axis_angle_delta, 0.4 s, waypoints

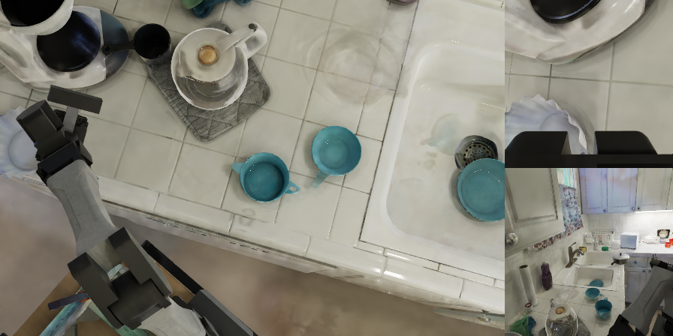R 86 461 46, 13 54 -83, 47 -77 -42, 1. Camera 148 -1 1252, 14 12 -98, 66 -75 0

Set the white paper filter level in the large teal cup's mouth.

position: 7.7 -14.5 8.3; rotation: 0.06 -0.02 -1.00 18.0; gripper: 0.0
